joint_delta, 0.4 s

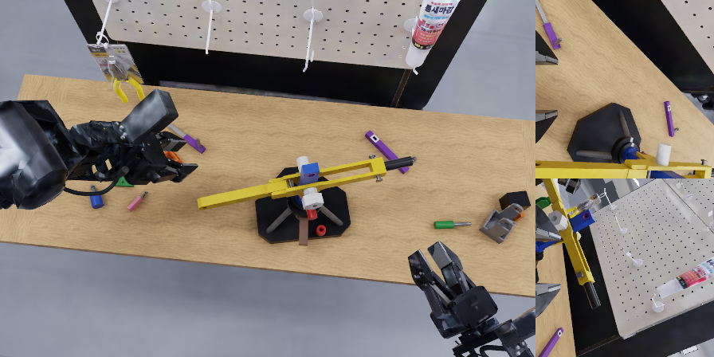R joints -7 -89 69 -127 -74 -52 0, 355 -235 331, 83 55 -2, 49 -75 -44, 42. L joints -84 64 -87 -111 74 47 -13, 485 178 315, 34 -52 -78, -84 -55 0, 44. Camera 136 -7 1164, 36 4 -93, 11 -99 0

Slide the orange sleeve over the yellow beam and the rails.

R500500500500500500500501 L559486522554479505517500
